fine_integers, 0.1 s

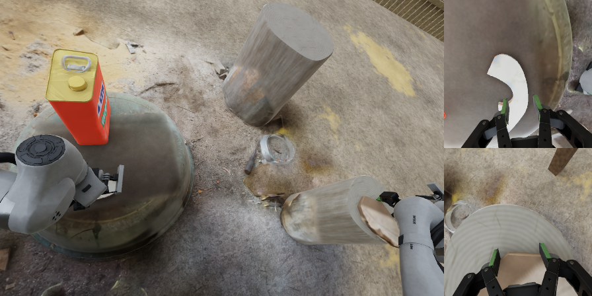R 583 -741 450, 34 -27 -90, -62 -78 0, 76. L 413 338 270, 0 0 -100, -93 -37 0, 50. Camera 292 112 1028, 48 -21 -85, 16 -93 32
58254,-74110,44956,27677,-9649,6324,7593,41313,33788,27043,-25941,17678,34,4967

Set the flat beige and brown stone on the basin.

56794,-74492,44886,27050,-10628,6230,7565,41325,33779,27038,-25928,17669,13,4957
